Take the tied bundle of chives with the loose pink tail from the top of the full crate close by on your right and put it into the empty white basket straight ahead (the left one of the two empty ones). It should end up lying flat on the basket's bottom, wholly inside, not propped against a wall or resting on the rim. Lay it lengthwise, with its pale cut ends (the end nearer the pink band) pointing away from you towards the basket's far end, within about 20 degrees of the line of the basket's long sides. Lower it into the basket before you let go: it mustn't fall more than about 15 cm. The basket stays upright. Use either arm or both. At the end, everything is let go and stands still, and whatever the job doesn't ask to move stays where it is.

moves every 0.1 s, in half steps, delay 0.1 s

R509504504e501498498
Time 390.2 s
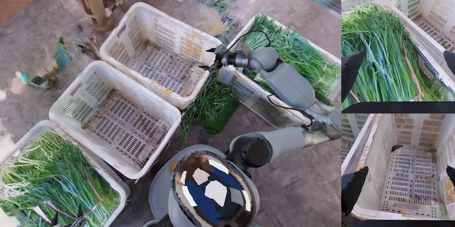C575 R538723384426557535541497591092e652685288 L395726213474561574595501532093e492690109

R537512520499504502500e503494490
R582526540496508502500e507486478
R630540553494510501500e511478468
R676550554497512498500e511470461
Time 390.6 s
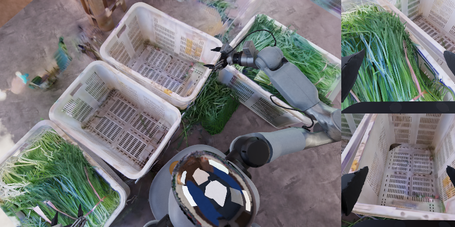C575 R548726388426557535542498591092e653683285 L395726213474561574595501532093e492690109

R719556543498514493500e511462454
R751556520497514488500e511454451
R775550493497512480500e508448452
R786540461496510475500e504442454
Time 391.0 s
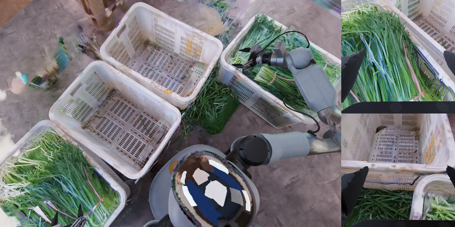C575 R591736393431561538547497588092e655675277 L395726213474561574595501532093e492690109

R784524433494510471500e501440458
R768506408491506469500e497442463
R739488397490504470500e495446469
R696478401490504473500e493452475
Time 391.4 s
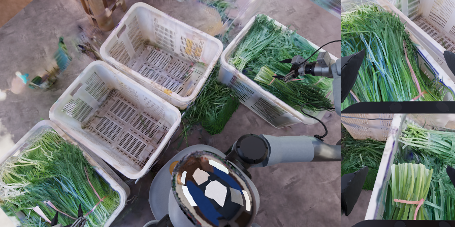C575 R645740377445575536547492588092e655664268 L395726213474561574595501532093e492690109

R646476416491504479500e494462481
R586482447495502486500e495478489
R537492480e498490496
R507498498
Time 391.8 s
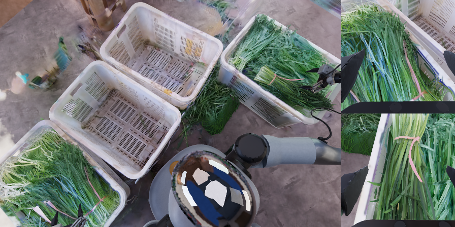C575 R670737363456583533547490588092e654657265 L395726213474561574595501532093e492690109

hold
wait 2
R504522501
R510546500
R514566498
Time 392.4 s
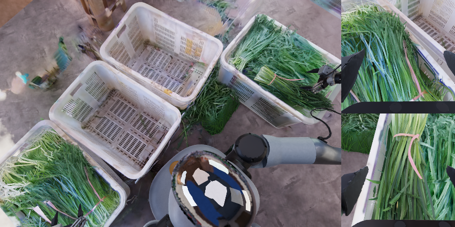C575 R671739363456584533547490588092e655658265 L395726213474561574595501532093e492690109

R516572499e507552518
R514564498499500502500e505550516
R509560504
R509568504
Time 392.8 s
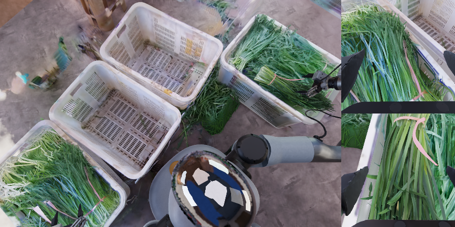C575 R673753363456583532547491588092e656666268 L395726213474561574595501532093e492690109

R508566503
R504542501
R504534501
R503536502e498502523
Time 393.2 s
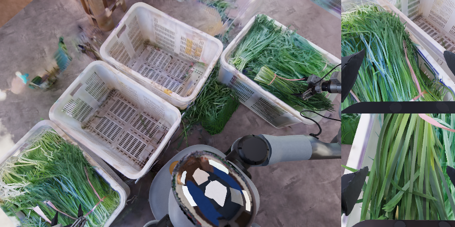C575 R674763363455583532547491588092e656672272 L395726213474561574595501532093e492690109

R502534501e497498525
R506530495
R507524498
R504518501
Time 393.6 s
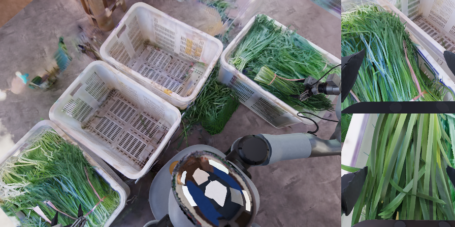C575 R674770364455583532547491588092e656673275 L395726213474561574595501532093e492690109

R502516501
R503514500
R502514501e499498514
R503514500e498498516
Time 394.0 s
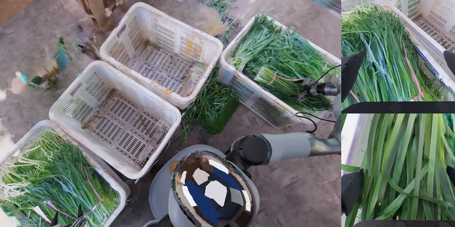C575 R674772364455583533547491588092e655674276 L395726213474561574595501532093e492690109

R505512496
R504506498
hold
hold
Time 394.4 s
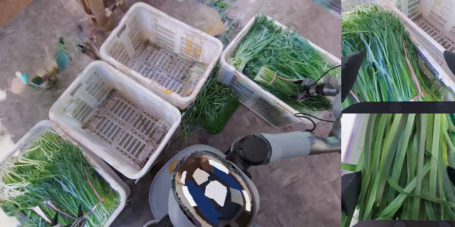C575 R675774364456584532547491588092e655674278 L395726213474561574595501532093e492690109

hold
R500500500500500500460
R500500500500500500460
R500500500500500500460
R499500502500500500460
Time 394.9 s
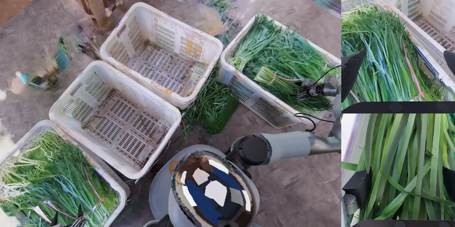C575 R675774364455584532547491588075e655674278 L395726213474561574595501532093e492690109

R499500502500500500460
R499500502500500500460
R498474503
R496446505
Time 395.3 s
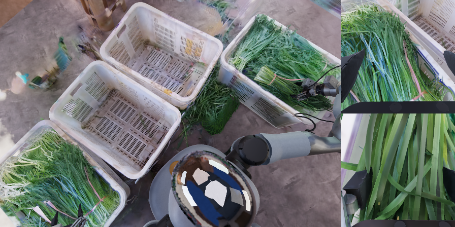C575 R675774364456584532547491588074e655673277 L395726213474561574595501532093e492690109

R496410509502506501490
R492392511502512501490
R489380512503516500490
R485378511503520500490
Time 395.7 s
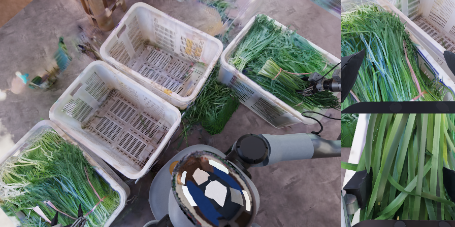C575 R674757365458584534553492585074e655664272 L395726213474561574595501532093e492690109

R489424509503510500490e499486454
R492474504e504516478
R490492507
R496490505
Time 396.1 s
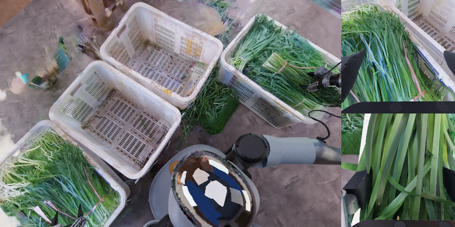C575 R673745365461584537558492581074e655659265 L395726213474561574595501532093e492690109

R499492504
R502496501
hold
hold
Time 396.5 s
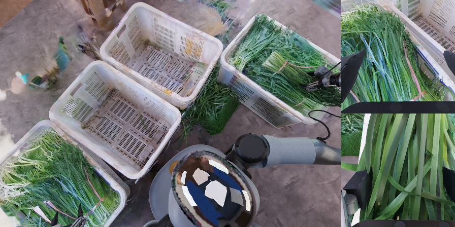C575 R672744366460584538558491581074e655659265 L395726213474561574595501532093e492690109

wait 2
R497498508e500502503
R484498528503502502490e500502510
R465494558509500504490e501506523
R441492588514500508490e501508533
R417488613517500510490e500512544
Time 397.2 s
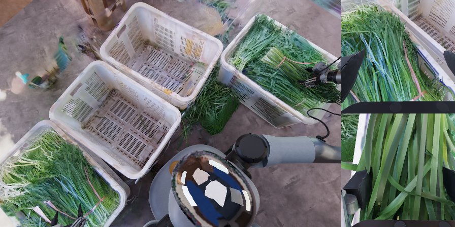C575 R669743374459581542559488580074e655660268 L395726213474561574595501532093e492690109

R397482630521498513490e499514556
R376476642521498515490e494516565
R357470651521502518490e491518573
R338462654522502521490e487520579
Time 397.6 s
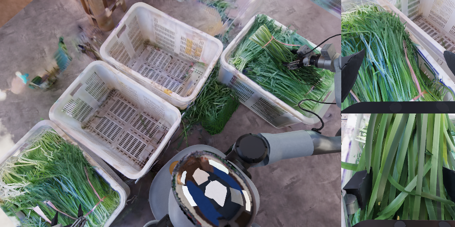C575 R648739402453570554562482576074e654663280 L395726213474561574595501532093e492690109

R317456651521502525490e481522587
R301454647518504526490e474522593
R288452634514504528490e466524597
R272450618510504530490e458524598
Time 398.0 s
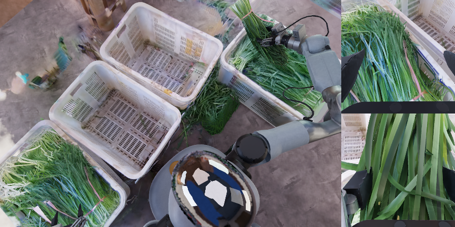C575 R613730433446552566569483570074e650667297 L395726213474561574595501532093e492690109

R262452601506504529490e450524599
R254456578500504530490e441522598
R247460555496504529490e432520596
R241470529489502525490e424520593
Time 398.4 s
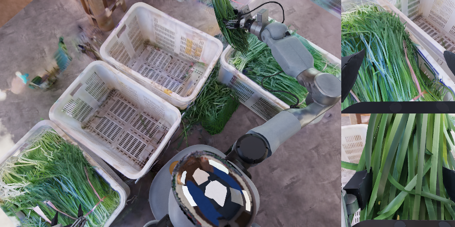C575 R567722454441539571576498565074e639672317 L395726213474561574595501532093e492690109

R238482499485500521490e415518589
R239488470483498517490e410516583
R243494441479496512490e404512576
R251502414475494507490e398510569
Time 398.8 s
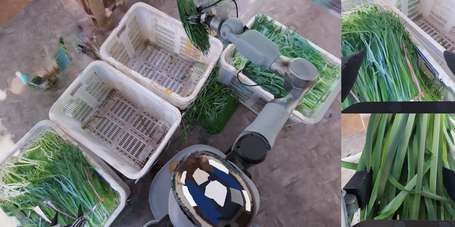C575 R517721454439540568578516561074e621675335 L395726213474561574595501532093e492690109

R262502388476490502490e394508561
R274504365476486495490e391506554
R294508344477484491490e390504546
R313504329481482489490e390502536
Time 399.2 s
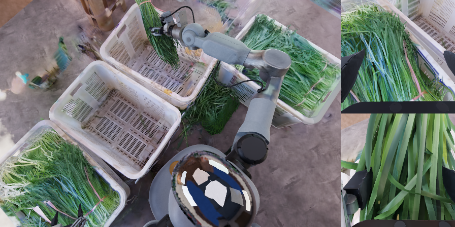C575 R472725431437554556576527559074e600677347 L395726213474561574595501532093e492690109

R339506320483480485490e393498528
R361504317486476482490e396496520
R386502317490476480490e399496513
R407498325493476480490e405494508
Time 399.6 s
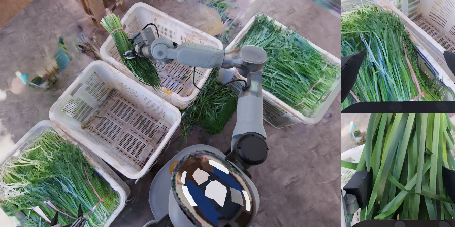C575 R442730395439569539571526565074e578677352 L395726213474561574595501532093e492690109

R426498334494476481490e413494501
R442494349497478483490e422494498
R458494365502478484490e429494495
R470492382503478485490e440494493
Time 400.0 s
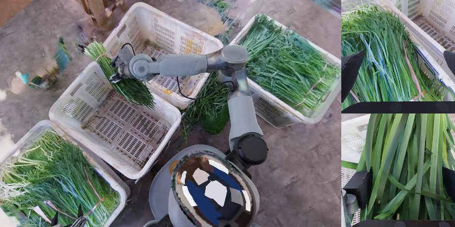C575 R430731363446580527564519574074e561677353 L395726213474561574595501532093e492690109

R479492403504482488490e449494492
R484490424503486492490e460494493
R489490445502490494490e469494495
R494492468502494497490e481496496
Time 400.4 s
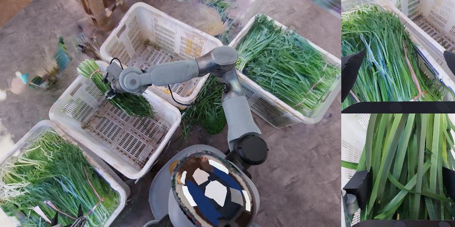C575 R427731345450584522558513581074e552676351 L395726213474561574595501532093e492690109

R494492488e491496499
R497494498
R497494498
R497494498
R497494498
R497496498
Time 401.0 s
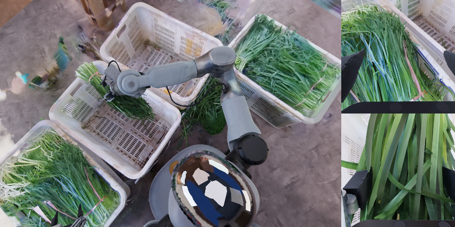C575 R426731342451584521556512582074e550676351 L395726213474561574595501532093e492690109

R498498499
hold
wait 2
R497516498498500499490e496502499
R491560489492502494490e485510497
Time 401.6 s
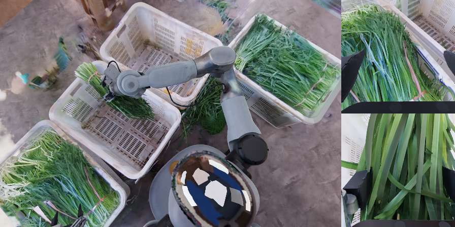C575 R426731342451584522556512582074e549676351 L395726213474561574595501532093e492690109

R488622479483506490490e469522492
R492682474478510486490e458534486
R499722477479514482490e447542481
R509746481483516483490e437550474
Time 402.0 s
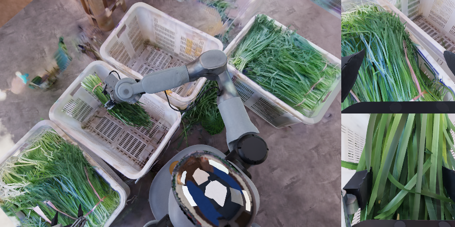C575 R422757336456589513560518578074e543680349 L395726213474561574595501532093e492690109

R520758493488516486490e435558467
R534756508497514488490e435562460
R540738527506510492490e434564454
R534708538513504499490e438562450
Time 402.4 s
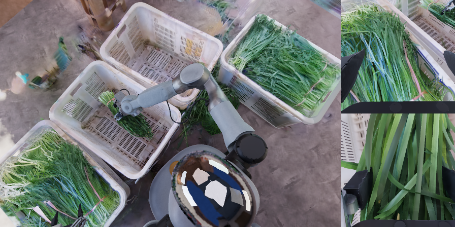C575 R425807333464593510568519571074e530691342 L395726213474561574595501532093e492690109

R527672544519496504490e445558447
R513632547521490508490e452554447
R498594540522484511490e459546450
R488562533519484511490e467538456
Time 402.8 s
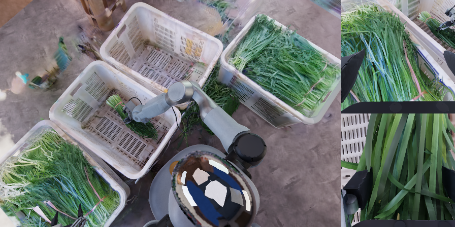C575 R427839339458589518564515576074e519702331 L395726213474561574595501532093e492690109

R486538522515486511490e478528466
R490518517510490507490e487516481
R498508513e494508491
R500502510
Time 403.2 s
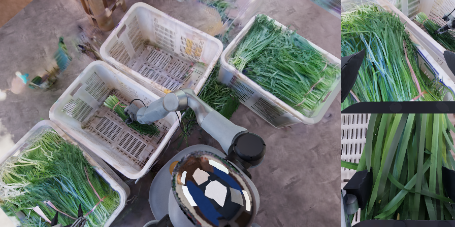C575 R425846342451584521555512583074e514707325 L395726213474561574595501532093e492690109

R500500507
R499502504
R501502506
R502502504
R502500504
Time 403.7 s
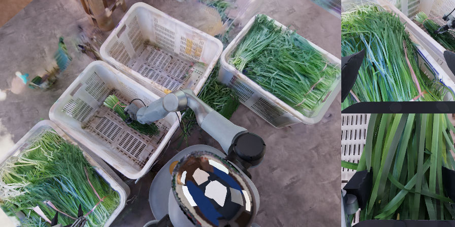C575 R425846342450584521555512583074e514708325 L395726213474561574595501532093e492690109

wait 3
R499500502500502500518
R500500500500502500518
R498500499500500500516
R501502496498498499506
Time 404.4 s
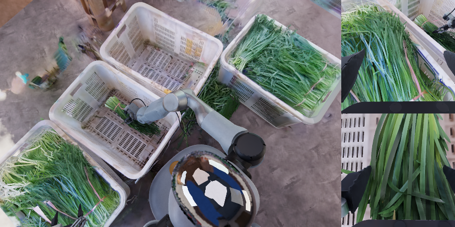C575 R425845343450584522556512582088e514708325 L395726213474561574595501532093e492690109

R504504495
R504504498
R504504498
R504502498
R503476500
R503450500
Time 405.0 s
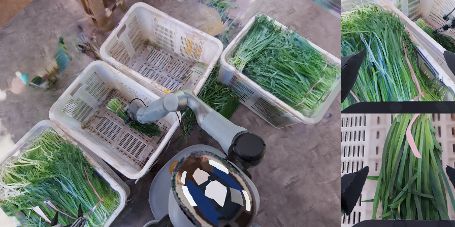C575 R425845343450584521555512582091e514706326 L395726213474561574595501532093e492690109

R497416500
R498400493
R497388490e530416547
R498386489e539422546
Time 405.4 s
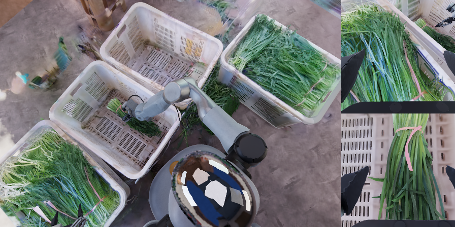C575 R425828344451584522556511582091e516692333 L395726213474561574595501532093e492690109

R498386489
R495384486
R499384492
R499384492e544434525
